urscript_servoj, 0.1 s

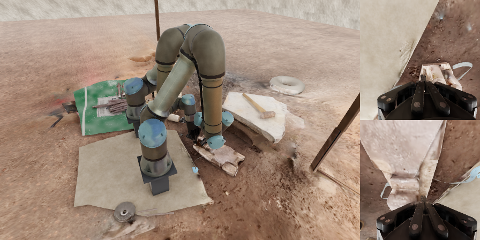R joints 79 -58 140 -157 -70 -131, 341 -70 -121, -19 38 -90, -89 -45 -1, 0. L joints 31 -49 147 -202 -91 4, 309 -33 -122, 12 -22 -97, 89 46 0, 0. Camera -105 -828 732, 29 74 -60, 93 -36 0
servoj([1.3713, -1.0088, 2.4500, -2.7430, -1.2245, -2.2803]) # right
rq_move(255) # right
servoj([0.5453, -0.8636, 2.5655, -3.5273, -1.5957, 0.0777]) # left
rq_move(254) # left

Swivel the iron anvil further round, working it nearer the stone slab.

servoj([1.3522, -1.0021, 2.4602, -2.7481, -1.2283, -2.3124]) # right
servoj([0.5337, -0.8586, 2.5638, -3.5329, -1.5951, 0.0669]) # left
rq_move(255) # left
